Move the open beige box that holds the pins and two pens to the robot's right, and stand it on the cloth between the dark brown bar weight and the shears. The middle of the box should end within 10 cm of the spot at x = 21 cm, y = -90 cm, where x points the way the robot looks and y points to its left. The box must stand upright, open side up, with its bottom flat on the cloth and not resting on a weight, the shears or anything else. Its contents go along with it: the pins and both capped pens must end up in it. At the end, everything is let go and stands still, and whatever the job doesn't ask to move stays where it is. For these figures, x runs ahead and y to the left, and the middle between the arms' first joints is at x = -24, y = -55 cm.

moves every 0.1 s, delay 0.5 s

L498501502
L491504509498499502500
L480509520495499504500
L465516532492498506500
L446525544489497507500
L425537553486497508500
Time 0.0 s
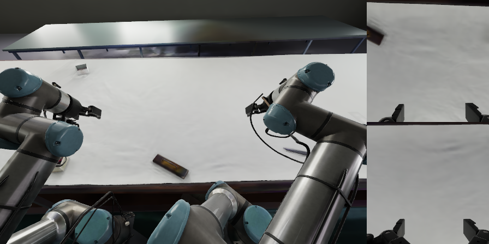C547 R579623372498589546400499498088 L394621366497588548400499495087

L402550557483496507500
L417543545486497505500
L398555541484497504500
L379569534483497502500
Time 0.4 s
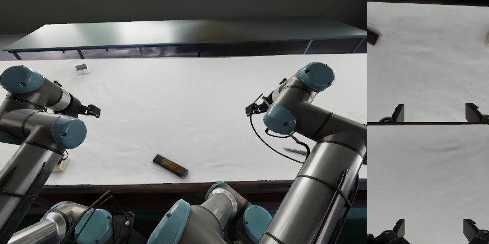C547 R579623372498589546400499498088 L389623371493590544400495494087

L400558524486498501500
L379575516485498499500
L409557508489498499500
L387575498488498497500
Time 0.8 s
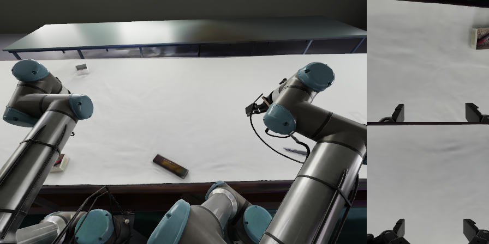C547 R579623372498589546400499498088 L365635384487595530401488492087

L414558495491498498500
L392577483490498496500
L417560484492498496500
L398577471491498494500
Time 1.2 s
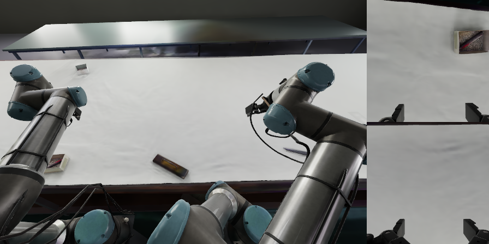C547 R579623372498589546400499498088 L341649388486597519401488492087

L422560475493498495500
L409575462493498494500
L404585451493498493500
L423570458494499494500
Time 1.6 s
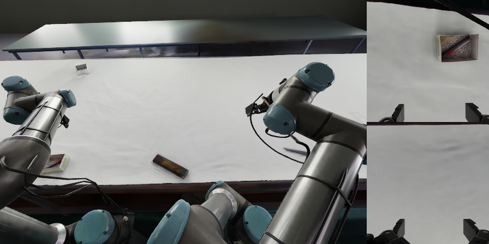C547 R579623372498589546400499498088 L318665385488599510401489491087

L424572452495499494500
L435565454496499494500
L448553460497499495500
L464538471498499496500
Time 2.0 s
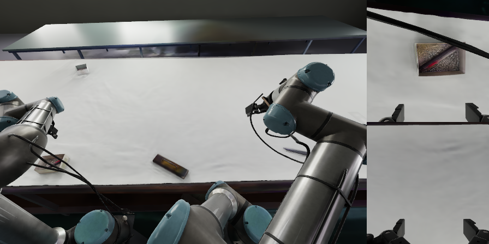C547 R579623372498589546400499498088 L297682377493600504401494490087

L478524482
L488513490
L494507496
L497503498
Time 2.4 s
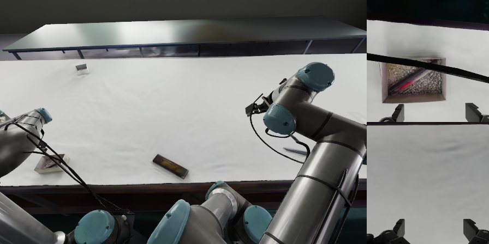C547 R579623372498589546400499498088 L280699366498600500401498489087

L498502499
hold
hold
hold
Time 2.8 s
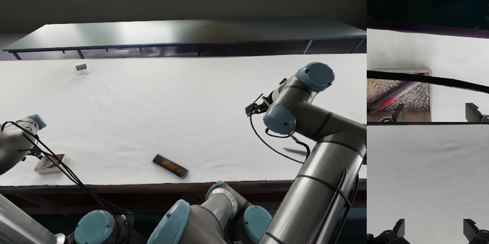C547 R579623372498589546400499498088 L275704361501600499401501489087

hold
hold
L502504501500500501460
L503509501500500501460
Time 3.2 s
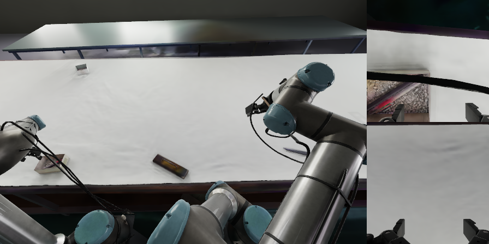C547 R579623372498589546400499498088 L275705361501600499401501489087

L505513501500500500460
L506516500
L506517500500500500466
L506516500500500500482
L505515500500500500492
L504514500500500500477
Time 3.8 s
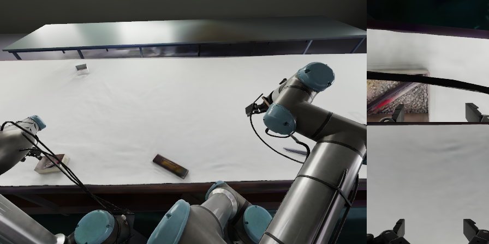C547 R579623372498589546400499498088 L275706361500600499401500489066

L503513500499500500483
L502512500499500500485
L502510500499500500485
L501509500
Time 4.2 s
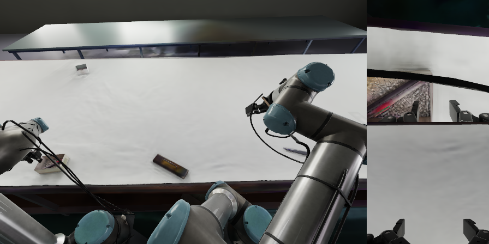C547 R579623372498589546400499498088 L276709361500600499401500489042

L501509500
L501508500
L501507500
L501507500
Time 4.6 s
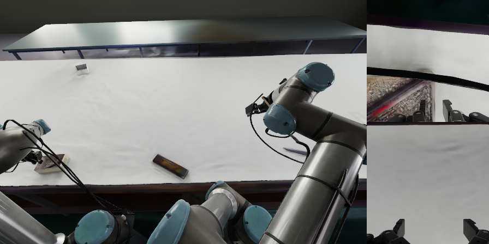C547 R579623372498589546400499498088 L276712361500600499401500489025

L501506500
L501506500
L501505500
L501505500
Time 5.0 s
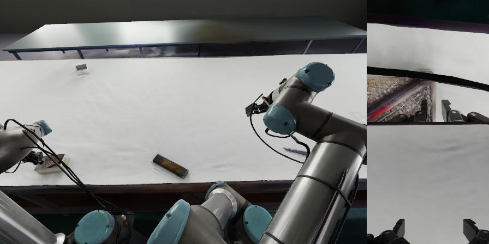C547 R579623372498589546400499498088 L276714361500600499401500489025

L501505500
L501505500
L501505500
L502505500
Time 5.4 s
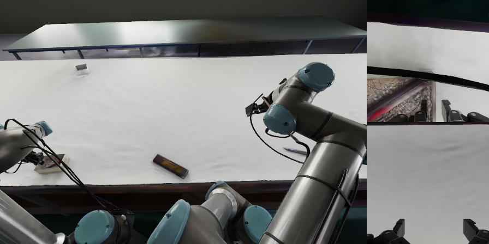C547 R579623372498589546400499498088 L276715361500600499401500489025

L502505500
L501505500
L501504500
L501503500500500500475
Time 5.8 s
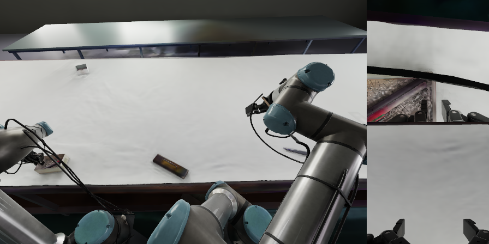C547 R579623372498589546400499498088 L276716361500600499401500489025

L501502500500500500475
L501502499500500500475
hold
L501501500500500500488
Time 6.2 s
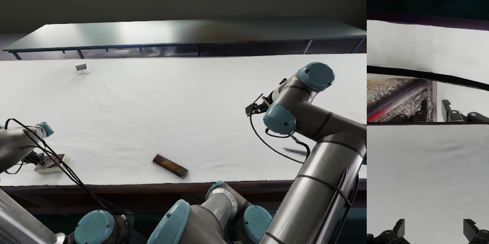C547 R579623372498589546400499498088 L277717361500600499401500489025

hold
hold
hold
hold
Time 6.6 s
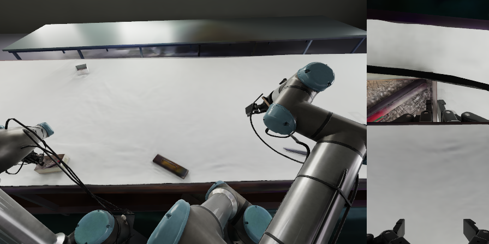C547 R579623372498589546400499498088 L277718361500600499401500489003

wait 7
L501494500
L501488500
L501482500
L501477500
L499472501
L499470501
L499470501
L499470501
L499475501
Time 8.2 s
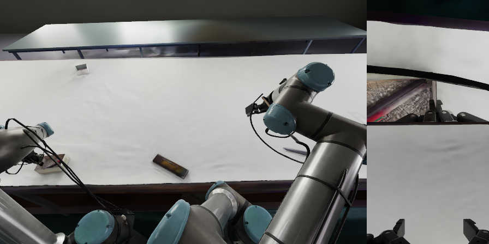C547 R579623372498589546400499498088 L277716361501600498401500489003

L499481501
L499486501
L499490501
L499492501
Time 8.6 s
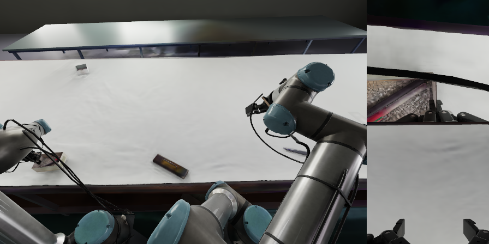C547 R579623372498589546400499498088 L277710361501600498401500489003

L499494501
L499496501
hold
hold
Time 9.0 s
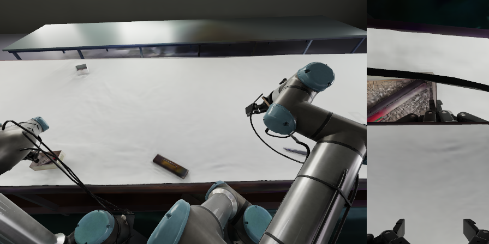C547 R579623372498589546400499498088 L277707361500600498401500489003

hold
hold
hold
hold
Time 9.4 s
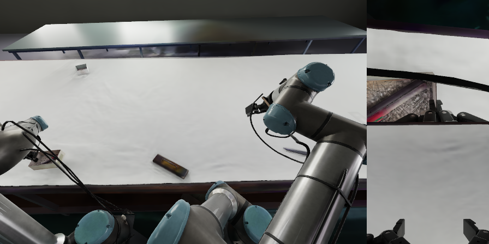C547 R579623372498589546400499498088 L277705361500600499401500489003

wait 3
L500502499
L503502503
L510502515
L522502533
L538502556
L556501579
L576501600
L565501582
L584501593
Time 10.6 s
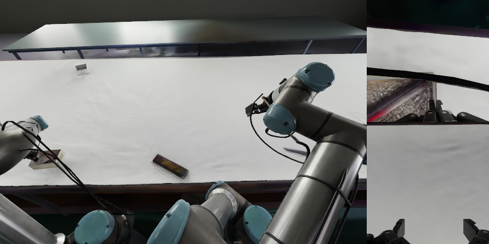C547 R579623372498589546400499498088 L278705363500600499401500489003

L605501603
L589501583
L615501595
L589501569
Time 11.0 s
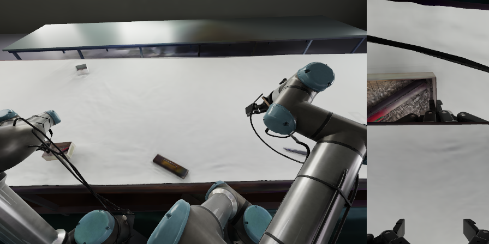C547 R579623372498589546400499498088 L291706383500600499401500489003

L619501580
L593501560
L630501571
L603501553
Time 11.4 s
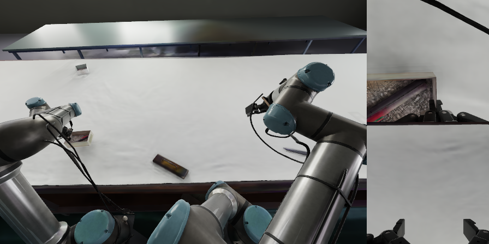C547 R579623372498589546400499498088 L312706405500600499401500489003

L642501560
L612501544
L652502548
L619501534
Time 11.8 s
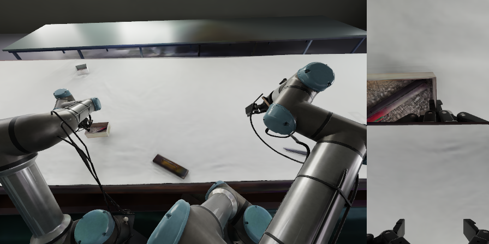C547 R579623372498589546400499498088 L340706425500600499401500489003

L660502534
L625501523
L665502517
L628501510
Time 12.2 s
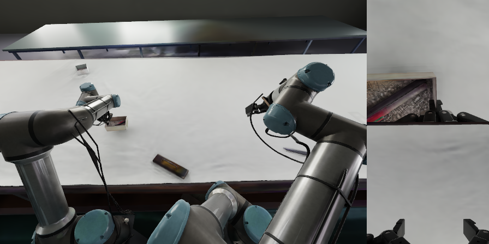C547 R579623372498589546400499498088 L370707439500600499401500489003

L666502501
L629502497
L665502484
L627502484
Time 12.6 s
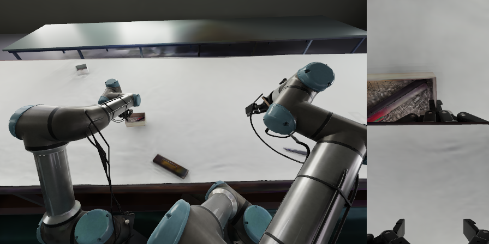C547 R579623372498589546400499498088 L403707447500600499401500489003

L660502468
L622502473
L651502455
L615501462
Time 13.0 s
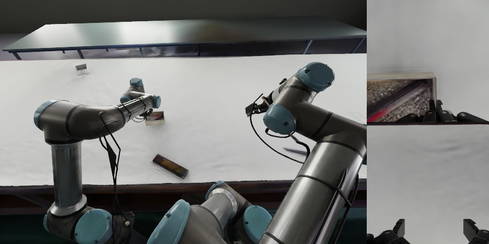C547 R579623372498589546400499498088 L438707448500600499401500489003

L641502444
L607501454
L628502436
L596501448
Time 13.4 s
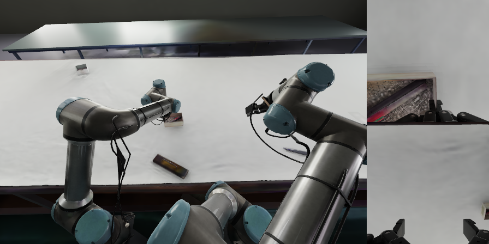C547 R579623372498589546400499498088 L468708443500600499401500489003

L613502431
L585502445
L598502430
L603502419
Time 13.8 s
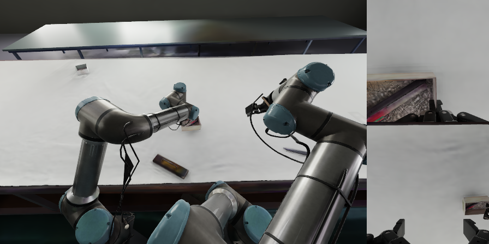C547 R579623372498589546400499498088 L498708433500600499401500489003

L583501433
L583501427
L574501429
L565501433
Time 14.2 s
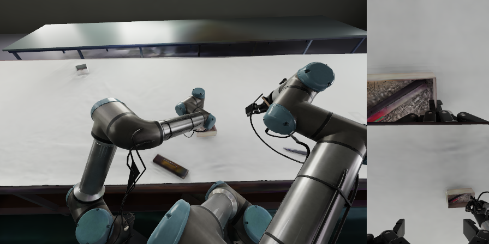C547 R579623372498589546400499498088 L523708419500600499401500489003

L551501446
L534501463
L520501478
L510501488
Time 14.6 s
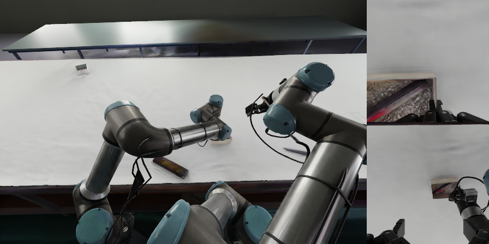C547 R579623372498589546400499498088 L547709400500600499401500489003

L505501494
L502500497
hold
hold
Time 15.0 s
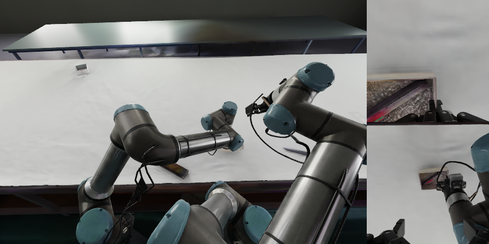C547 R579623372498589546400499498088 L557709390500600499401500489003

L499500502
L499500502
L499500502
L498500502
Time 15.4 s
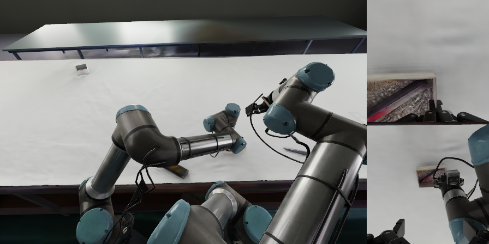C547 R579623372498589546400499498088 L558709389500600499401500489003

L499500502
hold
hold
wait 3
L500503499
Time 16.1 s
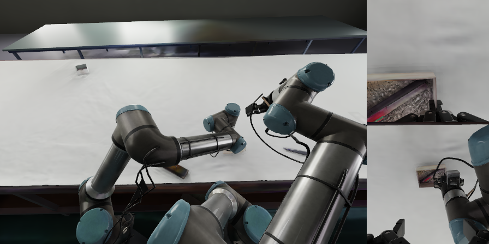C547 R579623372498589546400499498088 L558709389500600499401500489003

L500506499
L500509499
L500511499
L500511499
L500510499
L500509499
L500509499
L500508499
L500507499
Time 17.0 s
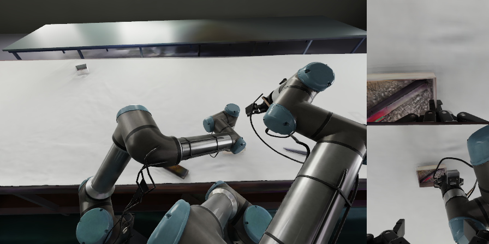C547 R579623372498589546400499498088 L558711389500600499401500489003

L500507499
L500506499
L500506499
L500505499
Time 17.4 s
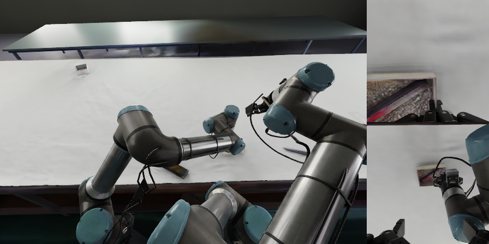C547 R579623372498589546400499498088 L558713389500600499401500489003

L500505499
L500505499
L500505499
L500505499
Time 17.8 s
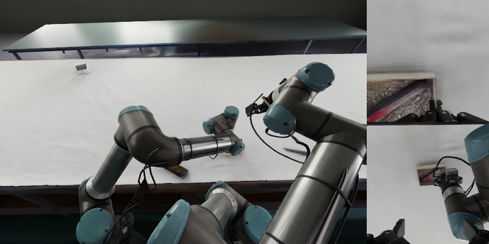C547 R579623372498589546400499498088 L558715389500600499401500489003

L500505499
L500505499
L500505499
L500505499
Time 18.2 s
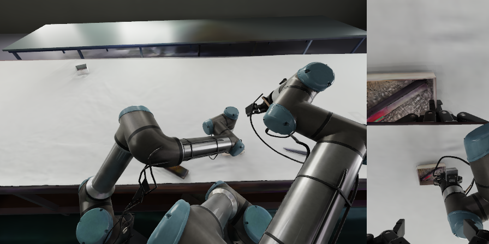C547 R579623372498589546400499498088 L558715389500600499401500489003

L500504499
L500503499
L500502499
hold
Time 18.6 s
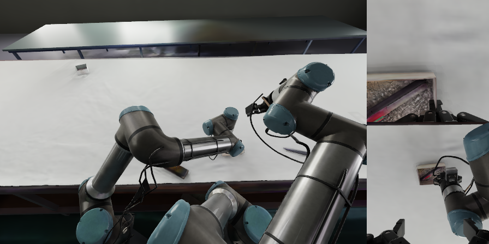C547 R579623372498589546400499498088 L558716389500600499401500489003

hold
hold
L500501500500500500524
L500501500500500500524
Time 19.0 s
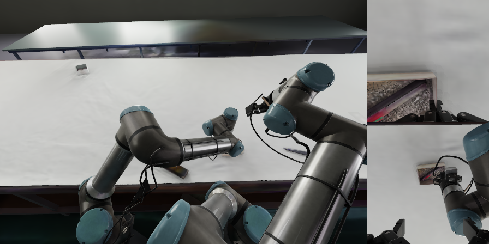C547 R579623372498589546400499498088 L558717389500600499401500489003

L500500500500500500524
L500500500500500500524
L500499500500500500512
hold
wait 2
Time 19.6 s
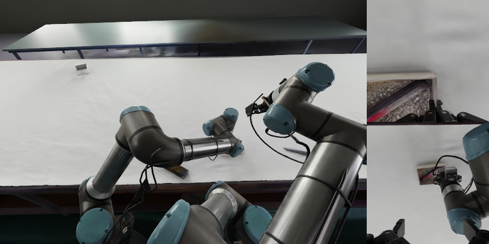C547 R579623372498589546400499498088 L558718389500600499401500489015

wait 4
L501493501500500499540
L501487501500500499540
L500481501500500499540
L500476501500500500540
L500474501500500500540
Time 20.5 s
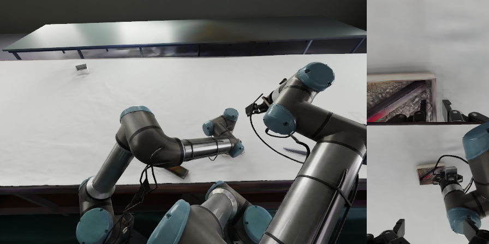C547 R579623372498589546400499498088 L558718389500600499401499489027

L500473501500500500532
L497474501500500500521
L494474501500500500521
L492475501500500500511
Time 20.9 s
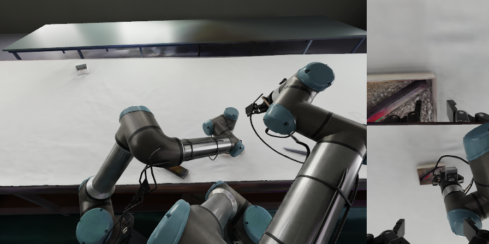C547 R579623372498589546400499498088 L558714389500600499401500489061

L490475501
L491478501
L493484501
L495489501
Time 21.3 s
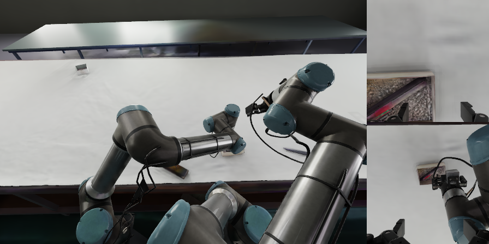C547 R579623372498589546400499498088 L558709389500600498401499489086

L497494501
L498496501
L498498501
L499498500
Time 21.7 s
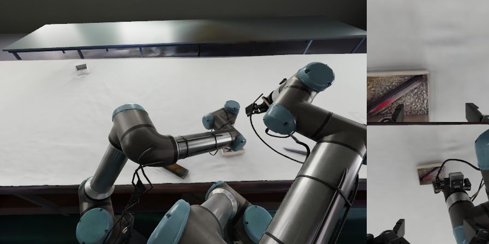C547 R579623372498589546400499498088 L556704389499600498401499489088

hold
hold
hold
hold
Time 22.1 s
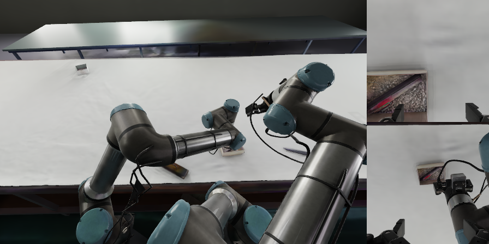C547 R579623372498589546400499498088 L555702389500600498401499489088

hold
hold
hold
hold
hold
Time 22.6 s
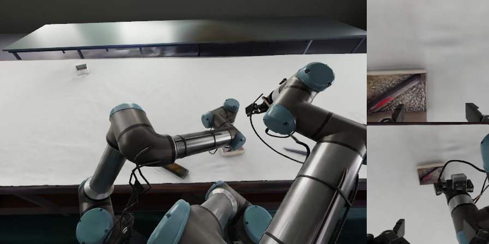C547 R579623372498589546400499498088 L555702389500600498401499489088

hold
hold
hold
hold
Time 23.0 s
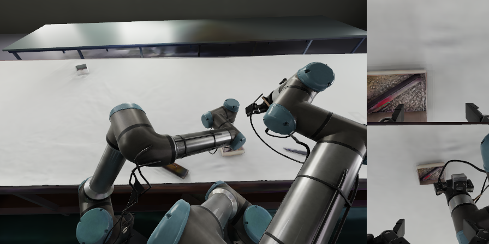C547 R579623372498589546400499498088 L555702389500600498401499489088

hold
hold
hold
hold
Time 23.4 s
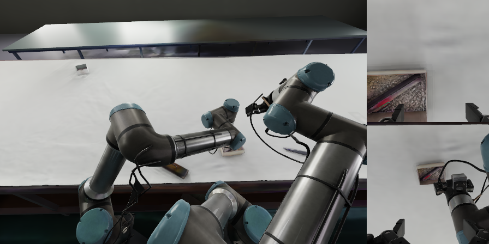C547 R579623372498589546400499498088 L555702389500600498401499489088

done
